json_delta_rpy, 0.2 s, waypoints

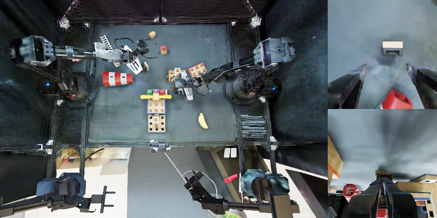R -30 -65 44, -13 70 -70, -98 -19 -1, 2. L 121 117 93, 26 -33 -91, -84 -54 -4, 54. Camera -310 -5 1035, 19 -1 -98, -1 -100 1

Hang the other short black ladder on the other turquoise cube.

{"right": {"position": {"x": -0.1, "y": 0.0, "z": 0.0}, "grip": 0.03}, "left": {"position": {"x": -4.1, "y": -0.8, "z": -7.8}, "rotation": {"roll": -2.9, "pitch": -0.6, "yaw": -1.4}}}
